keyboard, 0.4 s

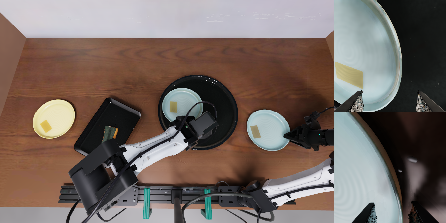R 505 776 159, -41 89 18, 81 45 -38, 23. L 61 726 200, 2 88 47, 1 47 -88, 43. Camera 797, -1 94 34, 100 1 0

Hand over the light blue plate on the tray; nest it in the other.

R> d11 r37 s3 l2 L> f26 w13 z2
